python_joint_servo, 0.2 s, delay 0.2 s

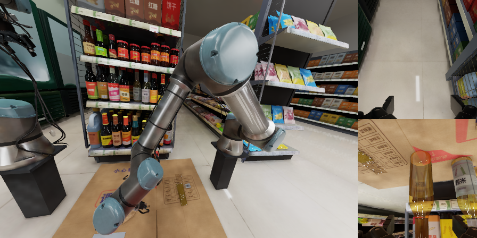R joints 190 -36 99 -105 -141 145, -9 -17 178, 85 -32 -42, 35 94 0, 87. L joints 110 -114 107 -110 -99 -163, 369 713 717, 48 0 -88, 0 -100 0, 88. Camera -461 -25 641, 92 -23 -31, -21 -97 10
right.servo_j([3.322, -0.629, 1.729, -1.833, -2.463, 2.531])
right.gripper.move(0.087)
left.servo_j([1.917, -1.995, 1.859, -1.913, -1.734, -2.837])
left.gripper.move(0.088)

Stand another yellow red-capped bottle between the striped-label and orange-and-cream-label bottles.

right.servo_j([3.227, -0.491, 1.807, -2.139, -2.531, 2.419])
right.gripper.move(0.076)
